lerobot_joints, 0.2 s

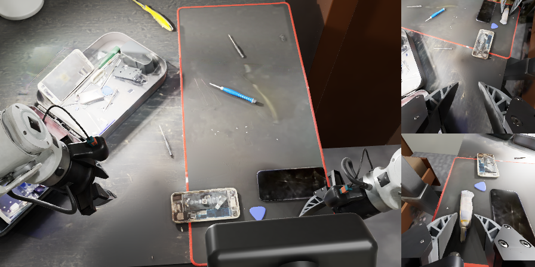R joints -49 -15 15 -107 26 2 47, 278 -165 15, -5 65 -76, 100 8 0, 34. L joints -46 -10 63 -120 -47 34 -40, 332 225 126, 13 -40 -91, -94 -33 1, 41. Camera -38 73 910, 52 -3 -86, -6 -100 0
{"right_j1.pos": -49.2, "right_j2.pos": -14.6, "right_j3.pos": 14.5, "right_j4.pos": -107.5, "right_j5.pos": 25.7, "right_j6.pos": 2.1, "right_j7.pos": 46.8, "right_grip.pos": 42, "left_j1.pos": -45.5, "left_j2.pos": -10.1, "left_j3.pos": 62.9, "left_j4.pos": -119.6, "left_j5.pos": -47.5, "left_j6.pos": 34.3, "left_j7.pos": -40.1, "left_grip.pos": 52}

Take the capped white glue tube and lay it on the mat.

{"right_j1.pos": -48.3, "right_j2.pos": -12.9, "right_j3.pos": 15.4, "right_j4.pos": -109.5, "right_j5.pos": 26.7, "right_j6.pos": 3.0, "right_j7.pos": 47.9, "right_grip.pos": 43, "left_j1.pos": -45.5, "left_j2.pos": -10.1, "left_j3.pos": 62.9, "left_j4.pos": -119.6, "left_j5.pos": -47.5, "left_j6.pos": 34.3, "left_j7.pos": -40.1, "left_grip.pos": 53}
